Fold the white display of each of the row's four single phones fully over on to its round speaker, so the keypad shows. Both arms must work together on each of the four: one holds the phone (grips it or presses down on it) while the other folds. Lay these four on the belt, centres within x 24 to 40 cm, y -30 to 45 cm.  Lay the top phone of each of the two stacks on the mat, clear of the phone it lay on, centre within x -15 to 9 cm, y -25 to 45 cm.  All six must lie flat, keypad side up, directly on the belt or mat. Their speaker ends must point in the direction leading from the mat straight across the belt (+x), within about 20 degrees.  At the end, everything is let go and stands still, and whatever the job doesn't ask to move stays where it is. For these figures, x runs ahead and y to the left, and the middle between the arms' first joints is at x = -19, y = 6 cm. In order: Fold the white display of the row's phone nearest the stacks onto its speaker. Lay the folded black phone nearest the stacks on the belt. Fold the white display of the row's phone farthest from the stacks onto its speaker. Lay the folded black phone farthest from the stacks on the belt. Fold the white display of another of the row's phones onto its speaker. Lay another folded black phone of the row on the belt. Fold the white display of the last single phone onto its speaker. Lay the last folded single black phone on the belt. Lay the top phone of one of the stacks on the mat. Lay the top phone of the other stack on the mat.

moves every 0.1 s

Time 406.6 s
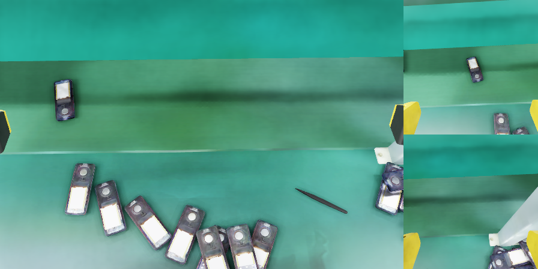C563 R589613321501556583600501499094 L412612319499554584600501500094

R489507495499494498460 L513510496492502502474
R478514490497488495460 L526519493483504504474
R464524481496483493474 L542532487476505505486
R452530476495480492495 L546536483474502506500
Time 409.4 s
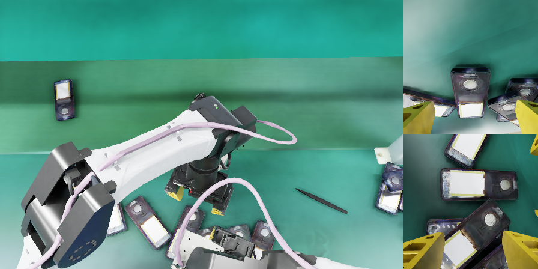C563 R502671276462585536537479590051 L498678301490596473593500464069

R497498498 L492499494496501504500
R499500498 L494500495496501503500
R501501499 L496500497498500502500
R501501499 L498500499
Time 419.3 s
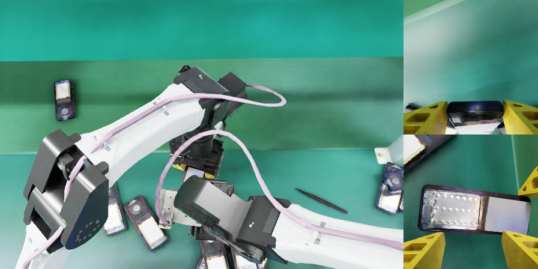C563 R497672302464582544512457590050 L497674321496599487596500473045

R504509498488484499500 L501478546516495494500
R504509496487483499500 L501482548517494495500
R503508496486483499500 L500484550517494495500
R500506495487484499500 L500488546515494496500
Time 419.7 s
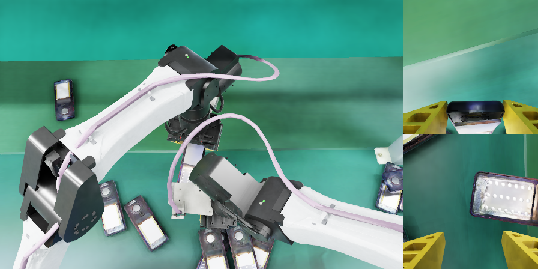C563 R501673305461586533503465594050 L497668333502600502598499478046

R498505495487483499500 L500489548516493496500
R498508494486482499500 L500489550517493497500
R499511492486484498500 L501489545516493497500
R499511491488488498500 L501487548517493497500
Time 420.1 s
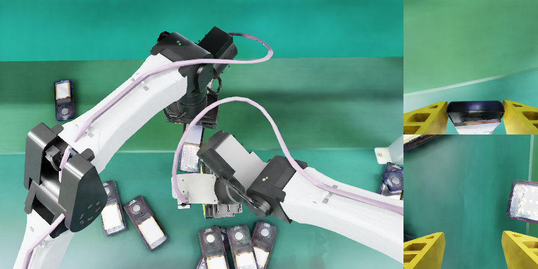C563 R501673307458588522492472596050 L497665345503599514599500484046

R498509488491491498500 L500486551518492497500
R497508488493493499500 L500487546516493497500
R497508490493495499500 L496486546518491497500
R497507492494496499500 L492486544520489497500
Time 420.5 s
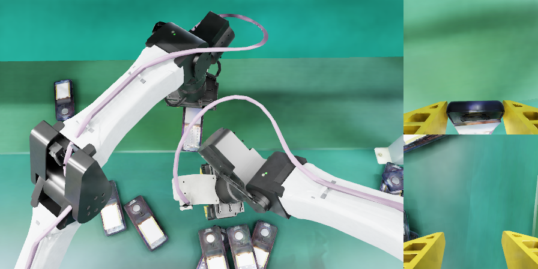C563 R501674305458589516487476596050 L496663356502596527600500491046

R497506494495497499500 L497491549522488497500
R499504496497498500500 L503497552522487497500
R499501498 L505503543518491497500
L504514531513494497500
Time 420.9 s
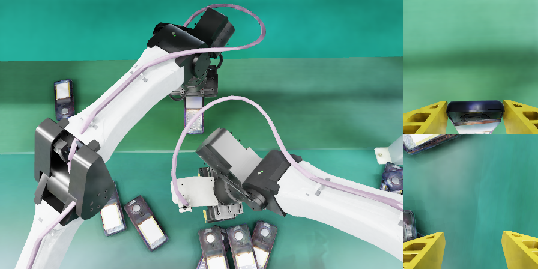C563 R501675304458590512485480597050 L496665366500592540600500500046

L500522530509496498500
L498526534508497498500
L499522542509498497500
L499528540508499498500
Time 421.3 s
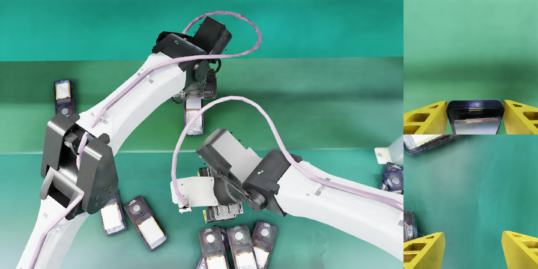C563 R501675304457590512485480597050 L495674371499591541600500503046

L499528535507500498500
L500525529506500499500
L501515522506501499500
L502512520506501499500
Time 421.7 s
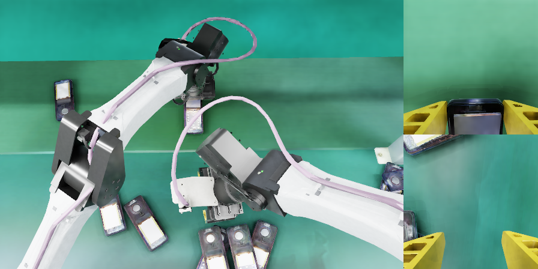C563 R501675304457590512485480597050 L495683376498591542600500504046

L502510519506501499500
L502511520506501499500
L502511520506501498500
L502507518506501498500
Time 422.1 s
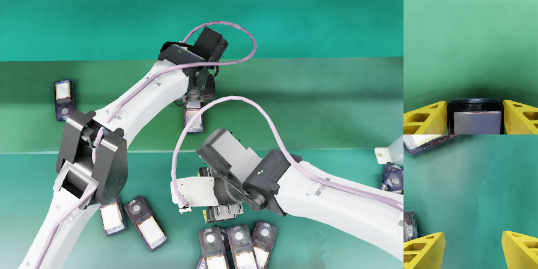C563 R501675304457590512485480597050 L495686377498591541600501504046

L502504515506501499500
L502504512505501499500
L502505510504501500500
L502507507503502500500
L502507508503502500500
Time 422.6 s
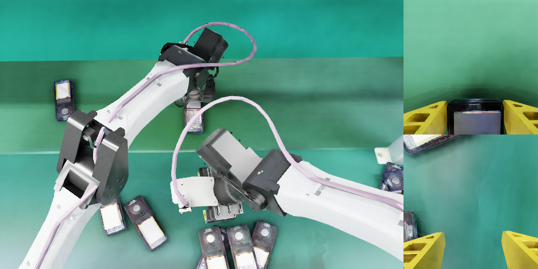C563 R501675304457590512485480597050 L495687377498591541600501504046

L502506508503502500519
L502506508503502500519
L502505507503501500512
L502501508503501500500
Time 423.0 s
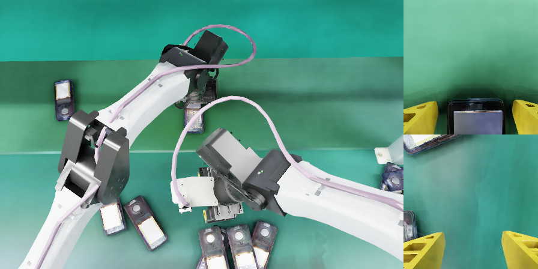C563 R501675304458590512485480597050 L495689377498591541600501503064

L502500508504501500500
L502499508503502500500
L501499506
L500500504
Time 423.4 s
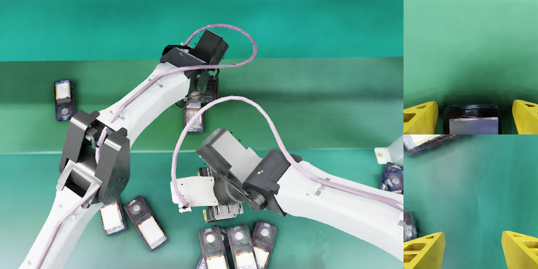C563 R501675304458590512485480597050 L496689378499590543600501502064

L499499503
L499500502
L498500501
L499500500
hold
L499474500502499499500
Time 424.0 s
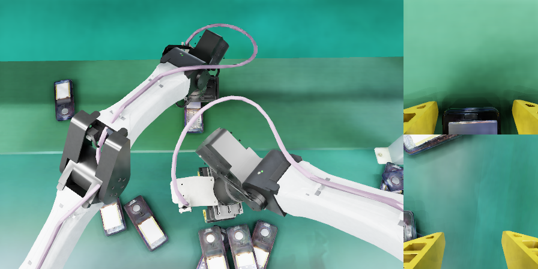C563 R501675304458590512485480597050 L496689379498590543600501501064

L499449500504499498500
L494440493502499497505
L489437484501500496505
L471448468492500498500
